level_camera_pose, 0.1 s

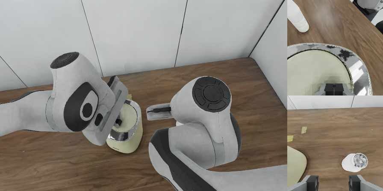R 105 562 292, -5 94 35, 99 1 13, 38. L -85 593 273, 32 94 -11, -34 1 -94, 0. Camera 752, 0 84 54, 100 0 0
R526640323495594535599501513038 L479648318532594489466501406000

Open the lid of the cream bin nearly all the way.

R531640325503593535600500492050 L479648318532594489466500406000
